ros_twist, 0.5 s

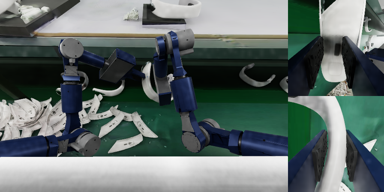R 480 -88 192, 12 -14 -98, -99 -10 -11, 19. L 559 15 266, 25 -75 -61, -8 -64 76, 23. Base. Head 0 52. Camera 116 1 676, 62 0 -78, 0 -100 0

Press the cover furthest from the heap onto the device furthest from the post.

right_twist: {linear: {x: -0.001, y: 0.000, z: -0.002}, angular: {x: 0.00, y: 0.01, z: 0.00}}
right_gripper: {position: 0.000}
left_twist: {linear: {x: -0.021, y: 0.008, z: -0.003}, angular: {x: 0.01, y: -0.02, z: 0.04}}
left_gripper: {position: 0.022}
cmd_vel: {linear: {x: 0.000, y: 0.000}, angular: {z: 0.000}}
head: {pan: 0.00, tilt: 0.00}
